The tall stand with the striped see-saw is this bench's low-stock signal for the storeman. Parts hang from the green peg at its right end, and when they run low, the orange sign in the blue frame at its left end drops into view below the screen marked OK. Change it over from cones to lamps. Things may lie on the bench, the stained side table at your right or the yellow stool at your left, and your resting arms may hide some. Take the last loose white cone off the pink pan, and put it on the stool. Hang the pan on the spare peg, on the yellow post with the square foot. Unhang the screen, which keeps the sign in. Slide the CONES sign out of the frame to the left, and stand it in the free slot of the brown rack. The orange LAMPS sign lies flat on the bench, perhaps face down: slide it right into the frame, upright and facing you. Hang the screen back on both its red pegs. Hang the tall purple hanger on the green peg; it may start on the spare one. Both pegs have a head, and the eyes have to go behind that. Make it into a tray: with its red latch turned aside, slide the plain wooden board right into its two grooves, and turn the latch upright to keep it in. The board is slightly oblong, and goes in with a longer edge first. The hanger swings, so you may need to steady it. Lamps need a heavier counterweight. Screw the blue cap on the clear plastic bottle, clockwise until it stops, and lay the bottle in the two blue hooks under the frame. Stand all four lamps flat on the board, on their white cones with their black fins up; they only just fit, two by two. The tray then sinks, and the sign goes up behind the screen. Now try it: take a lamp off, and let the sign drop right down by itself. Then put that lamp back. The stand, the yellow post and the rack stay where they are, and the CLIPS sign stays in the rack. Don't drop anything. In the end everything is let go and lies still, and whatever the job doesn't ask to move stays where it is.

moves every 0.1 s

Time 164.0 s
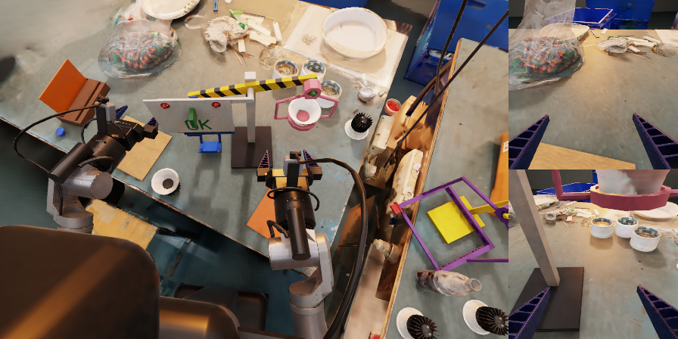C570 R523666325497527596600500503104e532657193 L416668362524528593597499475103e390663234

R524508488494505504500 L473501501492498491500
R549515476489510507500 L447502502484496482500
R563516470486514507500 L431501502481487475500e460487518
R561515469485516507500 L436503499479480470500e475489517
R560514469485519506500 L444505497479476470500
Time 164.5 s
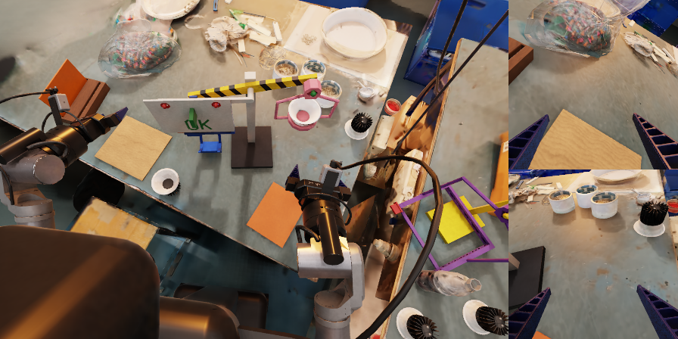C570 R547674312512549587597511480104e538653190 L390671361521547586589455503103e379659241

R560514468485521505500 L448504497480473471500
R557511465485524504500 L454505496482470472500
R556509463485527502500 L457505495483469474500
R550506460488530499500 L463506494484468474500e499492521
R545506458490531497500 L465506494484467475500e497490522
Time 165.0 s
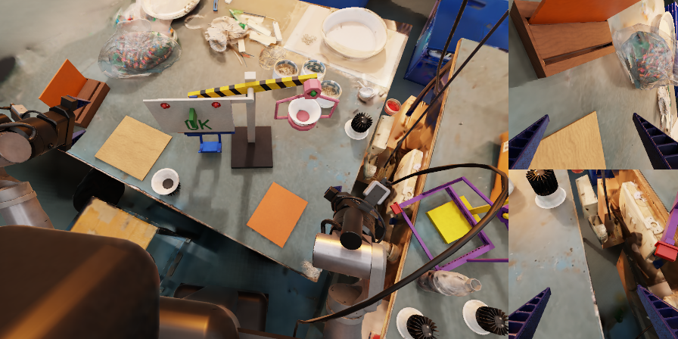C570 R577680292546568556575503434104e539655195 L368674358504567574539431561103e380656251

R536506453493531495472 L468508491485466476500
R532505449495531492472 L470508491487465477500
R526506443498529490484 L474510489488464477500
R525506440500528488500 L477511489488463477500
R524509438502526487500 L480513490489462478460
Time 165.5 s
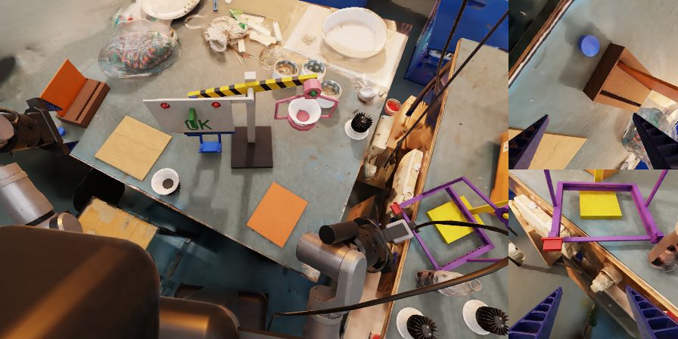C570 R594681263580557519528492404077e529657192 L353679352492584554462448576097e382650263

R525512439504524486500e484493470 L482513492491461479460e502489517
R531515441505521485500e495488468 L482510498492459480460e500485519
R538514446506518483500 L477507503493458482473
R528510464504511488500 L478504507494458482485
R515508481501505495500e511493492 L479504506494457482495
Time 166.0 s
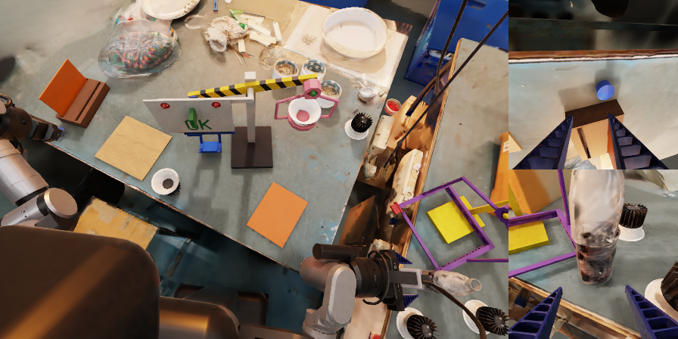C570 R608686239593536496496500400077e524654181 L341684351489593534405479525045e382640274

R507502494501502498500e517493495 L481503506494457482500
R502501497 L484504506495457482500
L492502505497472489500
L499502503498488495500
Re509496498 L500501501499496498500
